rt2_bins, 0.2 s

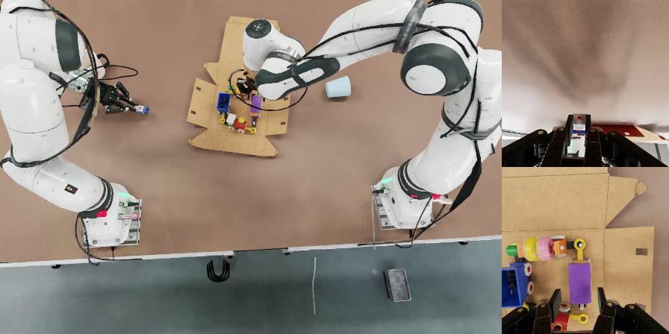R 347 -25 104, -1 1 -100, -20 -98 -1, 52. L 368 451 49, -21 -76 -61, 96 -27 0, 19. Camera -255 16 1139, 31 0 -95, -6 -100 -1

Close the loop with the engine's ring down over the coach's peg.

0 123 135 137 128 128 156 105 128 128 128 128 128 128 204
